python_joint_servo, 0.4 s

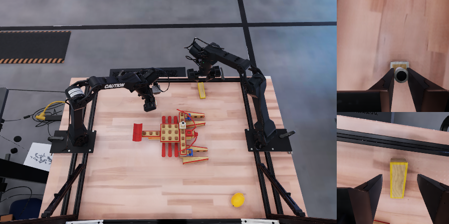R joints -50 129 110 -70 -1 32, 334 -181 72, 0 0 -100, 13 -99 0, 48. L joints 35 114 77 -35 9 24, 223 96 45, 6 -33 -94, -99 -16 0, 18. Camera -301 15 1024, 42 0 -91, -1 -100 0
right.servo_j([-0.872, 2.256, 1.919, -1.229, -0.011, 0.564])
right.gripper.move(0.048)
left.servo_j([0.607, 1.987, 1.340, -0.615, 0.154, 0.419])
left.gripper.move(0.018)

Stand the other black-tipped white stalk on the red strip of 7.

left.servo_j([0.583, 1.909, 1.409, -0.754, 0.153, 0.401])
left.gripper.move(0.000)
